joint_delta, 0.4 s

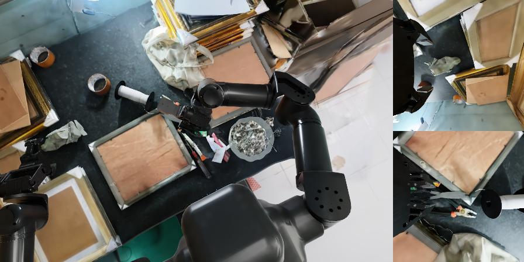R joints -62 -30 75 -97 -128 66 -64, 400 -38 41, 17 14 -97, 65 -76 0, 43. L joints -23 86 -35 -102 170 -4 45, 506 475 132, 57 -7 -82, 80 -21 57, 104. Camera 225 -3 967, 13 -7 -99, -43 -90 0

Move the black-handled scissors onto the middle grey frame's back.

R503501500502505502504499 L500501501499501499498501
